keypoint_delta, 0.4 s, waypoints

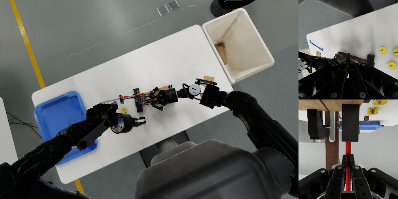R -17 796 84, -95 24 -20, 21 2 -98, 8. L -31 688 -23, 51 86 -2, -84 50 -19, 0. Camera 926, 0 99 12, 100 0 0

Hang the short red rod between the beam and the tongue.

R499500503502500492498500508 L500500500500500500500500500
